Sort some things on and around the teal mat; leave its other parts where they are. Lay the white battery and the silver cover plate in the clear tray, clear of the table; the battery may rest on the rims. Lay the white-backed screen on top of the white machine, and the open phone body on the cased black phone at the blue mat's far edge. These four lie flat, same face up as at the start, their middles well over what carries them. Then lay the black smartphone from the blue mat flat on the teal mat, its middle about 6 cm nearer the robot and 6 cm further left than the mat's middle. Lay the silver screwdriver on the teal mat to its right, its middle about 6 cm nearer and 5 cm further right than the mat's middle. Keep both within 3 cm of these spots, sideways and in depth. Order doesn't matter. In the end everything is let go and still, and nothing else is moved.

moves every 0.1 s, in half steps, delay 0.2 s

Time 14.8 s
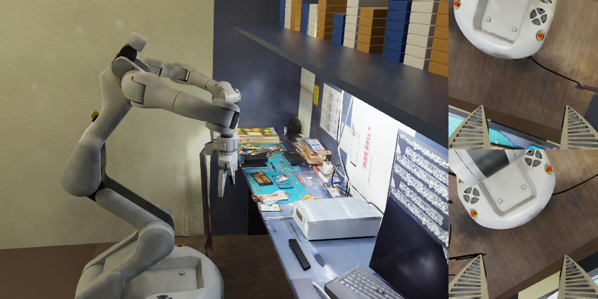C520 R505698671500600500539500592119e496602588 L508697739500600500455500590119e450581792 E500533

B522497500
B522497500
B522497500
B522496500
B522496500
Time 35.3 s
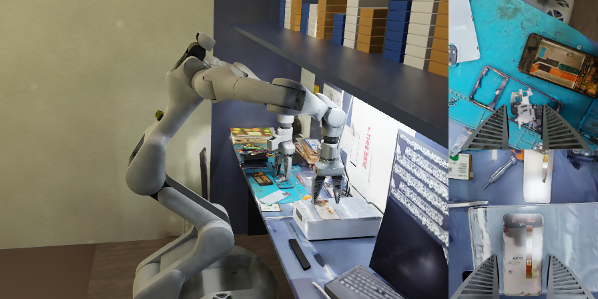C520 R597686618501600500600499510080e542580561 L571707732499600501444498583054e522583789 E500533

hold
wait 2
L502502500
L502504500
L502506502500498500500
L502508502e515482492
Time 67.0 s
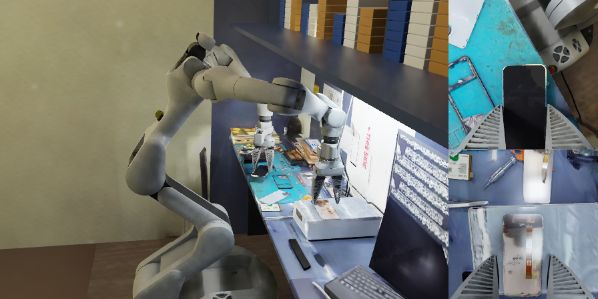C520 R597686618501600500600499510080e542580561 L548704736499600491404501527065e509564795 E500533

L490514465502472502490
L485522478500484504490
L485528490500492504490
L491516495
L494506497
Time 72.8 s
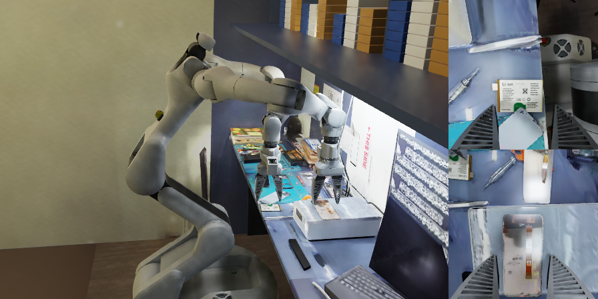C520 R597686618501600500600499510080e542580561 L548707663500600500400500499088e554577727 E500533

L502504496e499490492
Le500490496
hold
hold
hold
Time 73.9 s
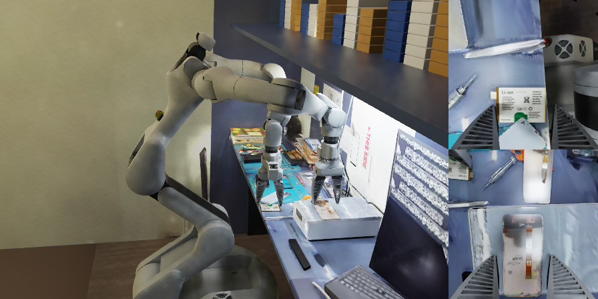C520 R597686618501600500600499510080e542580561 L549712662499600500400499499088e554573721 E500533

L504506500e498480484
L502506500e496474479
L505498495
hold
hold
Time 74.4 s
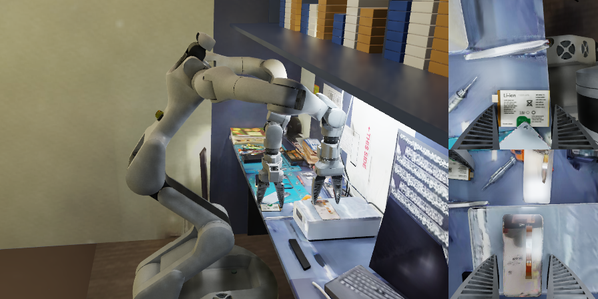C520 R597686618501600500600499510080e542580561 L550713662500600500400500500088e553570718 E500533

hold
L500500500500498500474
L500500500500498500474
L504500500500500500487
L502500500500500500487
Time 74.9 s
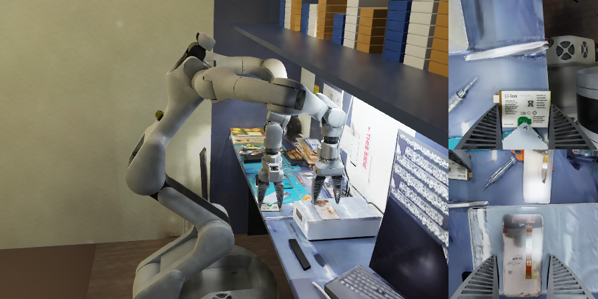C520 R597686618501600500600499510080e542580561 L549713662500600500400500499076e553570718 E500533

L502500500500500498487
L501500488
L499500476
L499492472
L495486473
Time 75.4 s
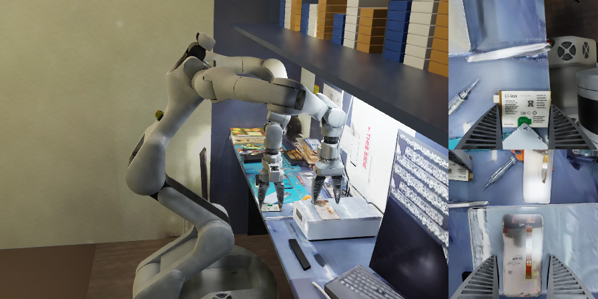C520 R597686618501600500600499510080e542580561 L550713659501600500400501499076e553569715 E500533

L496474485e492470481
L499466496e493460489
L502466496
L499470496
L498482498
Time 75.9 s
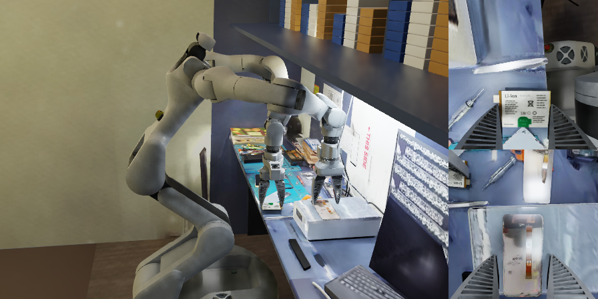C520 R597686618501600500600499510080e542580561 L550707656501600500400501499076e551565712 E500533

L502494502
L499498506
L500498504
L500498504
L498498504
hold
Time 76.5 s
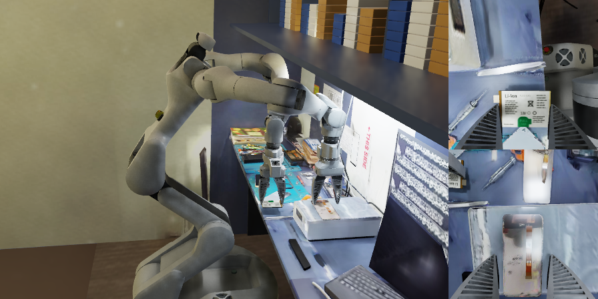C520 R597686618501600500600499510080e542580561 L550705655501600500400501499076e551563713 E500533

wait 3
L510500513
L521500525
L537500543496488500490
L544502554490476501490
L560502566486466498490
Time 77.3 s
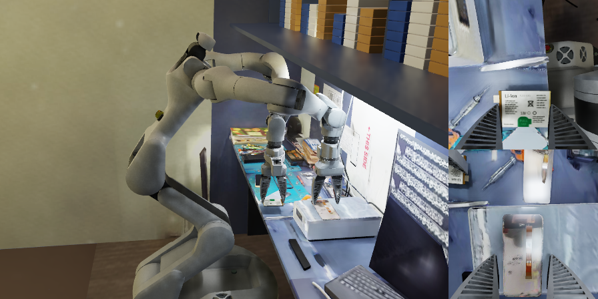C520 R597686618501600500600499510080e542580561 L553705660500600499400500496076e552562719 E500533

L571500577484462496490e500494617
L580500588486466496490
L589498594489470495490
L587498595492476497490
L587498597494482497490
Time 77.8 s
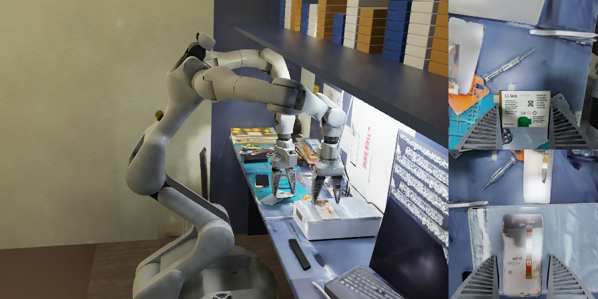C520 R597686618501600500600499510080e542580561 L570705681504599489405500469076e551561743 E500533

L591498598498490498490e480504562
L589498598500498500490e484506544
L578504604505506505490
L578502602507512505490
L581496582508520501490
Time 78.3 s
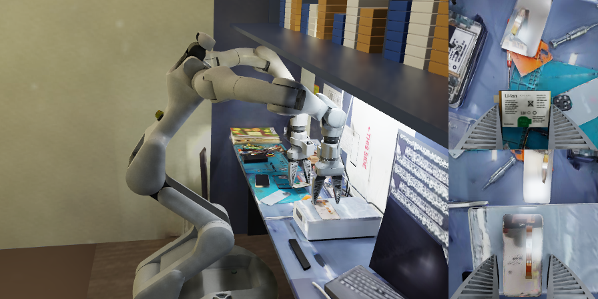C520 R597686618501600500600499510080e542580561 L590705707503599490406499465076e548560755 E500533

L572496573510526501490
L558498555510526501490
L551502545510524501490
L529512524506516501490
L511522507502506500490e504526499
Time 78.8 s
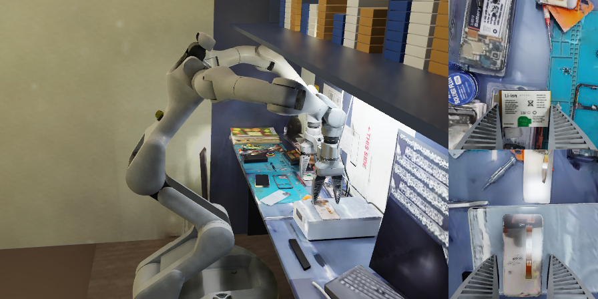C520 R597686618501600500600499510080e542580561 L607705727500600499401500484076e550561750 E500533

L500520500e501520506
L493514505
L497506506
L500502504
L500502504
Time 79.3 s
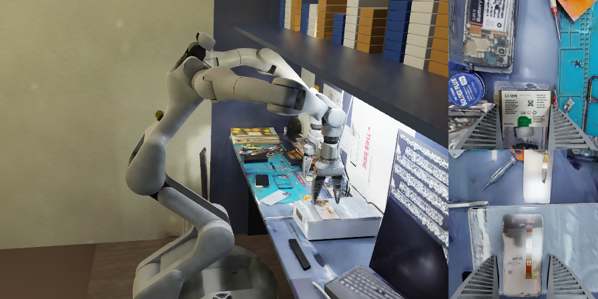C520 R597686618501600500600499510080e542580561 L608708727500600500401500486076e551564749 E500533

L498502504
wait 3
L500504500
L500506500
L502506500
L502504498
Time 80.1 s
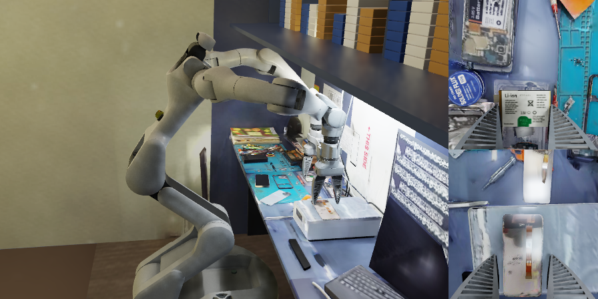C520 R597686618501600500600499510080e542580561 L608708728500600500401500486076e551564749 E500533

L502504498
L502506498
L502506496
L500504496
L503502494
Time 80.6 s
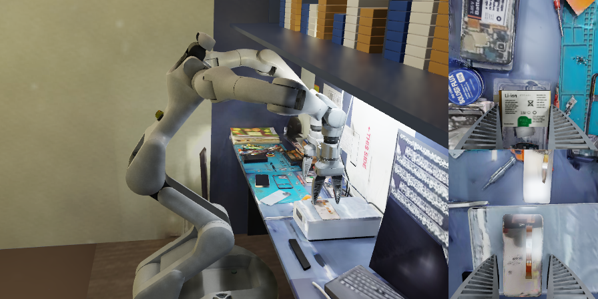C520 R597686618501600500600499510080e542580561 L608710728499600501401500485076e551565748 E500533

L503504494
L503506494
L505506495
L505504495
L503504494
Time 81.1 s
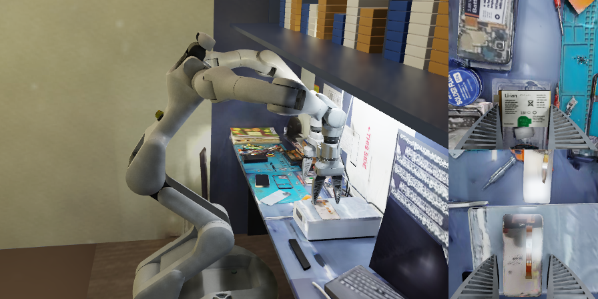C520 R597686618501600500600499510080e542580561 L608711728499600501401499485076e551566748 E500533

L503504494
L505502495
L505500495
L500500500500500500490
hold
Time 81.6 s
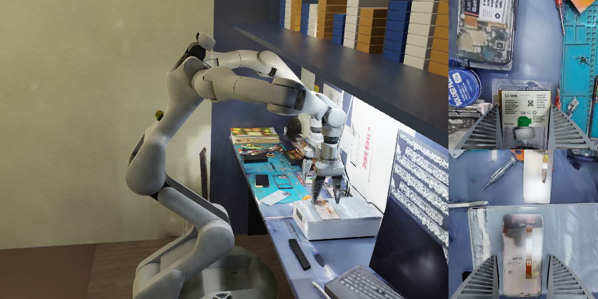C520 R597686618501600500600499510080e542580561 L608711728499600501401499485076e551566748 E500533

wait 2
R500500500500500502460 L500500498500500500514
R500500500500500502460 L500500498500500500509
R498500500500500500466 L500500498500500500506
R498500500500500500490
hold
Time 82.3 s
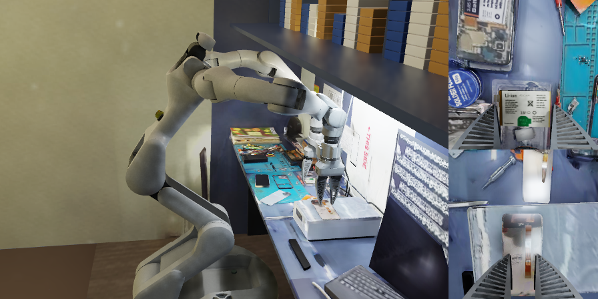C520 R597686618501600500600499510031e543580562 L608711728499600501401499486084e552566747 E500533

hold
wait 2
R496500514500504500500 L500486502
R491500525500506500500 L500474502
R482502546500510500500 L497468526
R474504561500514500500 L494470548
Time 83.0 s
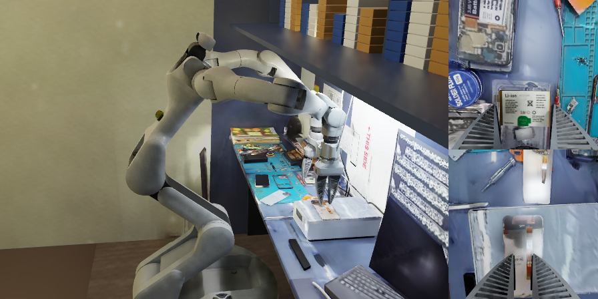C520 R596686621501600500600499506026e546581565 L608709729499600501401499486084e551564750 E500533

R464508578498516502500 L495478558
R457510591498520502500 L495486558
R447516604498524502500 L495492544
R436524609497528506500 L498494530
R460530610498546500500e560486604 L500496514
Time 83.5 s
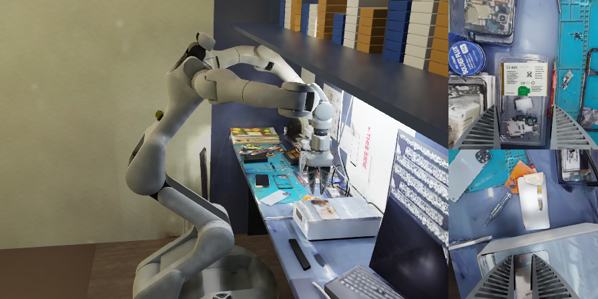C520 R588687640500600501600501490026e554585575 L606705741499600501401499485084e548561755 E500533

R466542613496564498500e552488601 Le494504513
R466558599496576498500e540494587 Le497504510
R473568587494584497500e531502574 L494502501
R489570561490584497500e523510557 L496502502
R500568532488580497500e515516542
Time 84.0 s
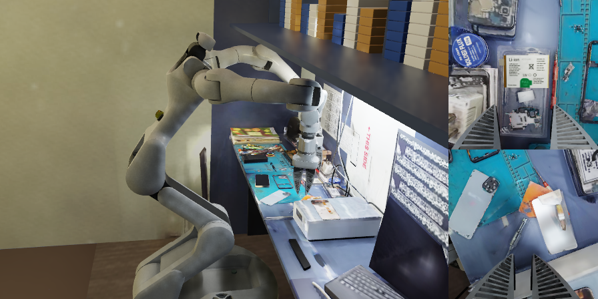C520 R579696658497600504592504461026e561585587 L606705743499600500401499485084e547560758 E500533

R509558509488560497500e507516525
R510542501494532497500
R502520502500510498500
R496508500
R496504498
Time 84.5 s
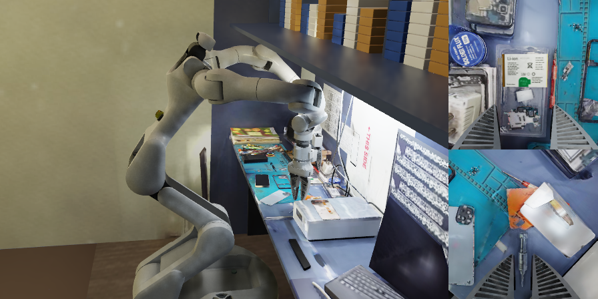C520 R580705661500600500574500433026e563587592 L606705743499600501401499485084e547561758 E500533

R498504498
R498504498
R498504498
hold
hold
hold
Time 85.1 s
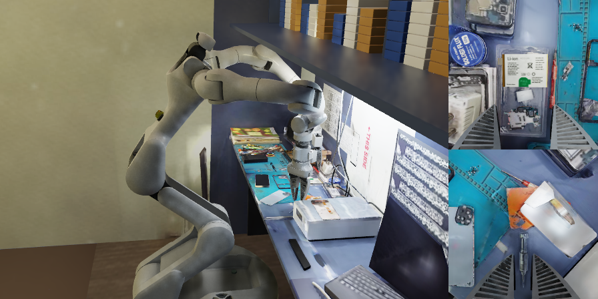C520 R579706661500600500574500433026e563588592 L606705743499600501401499485084e547561758 E500533

hold
R498508496500502500500
R497514494
R497510496
R494512497500502502500
R495516495e502494502
R497512496e503488504
R505502505
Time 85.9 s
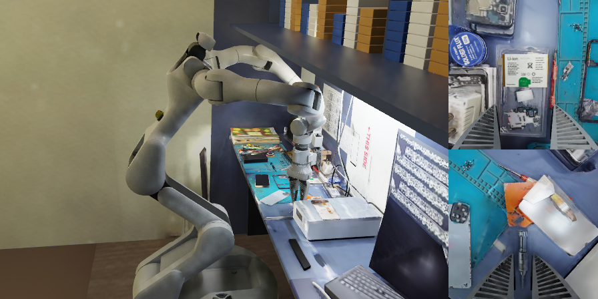C520 R577710659499600499573500432026e562589591 L606705743499600501401499485084e547561758 E500533

R505504507
R502508504
R500512504
R500510504
R498506504
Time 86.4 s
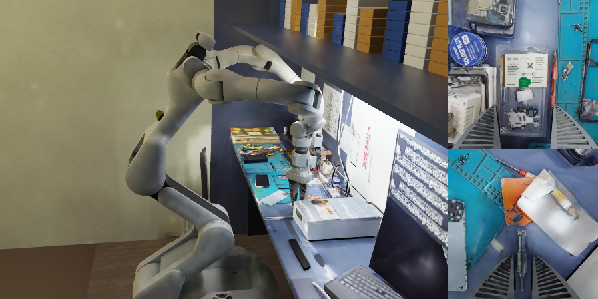C520 R579712659500600500573500432026e562588592 L606705743499600501401499485084e547561758 E500533

hold
hold
hold
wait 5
R502500500500500500475
R502500500500500500475
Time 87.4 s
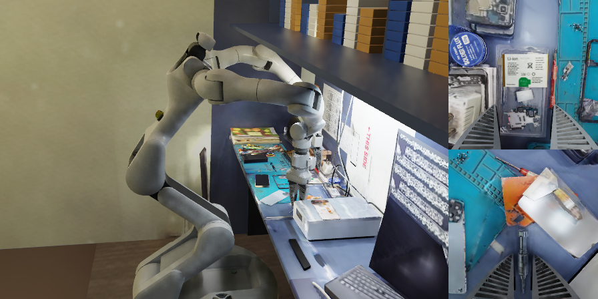C520 R578712659500600500573500432017e562589592 L606705743499600501401499485084e547561758 E500533

R500500500498500500493
R498500500498500500493
R500500498500500500493
R500488498
R500476498
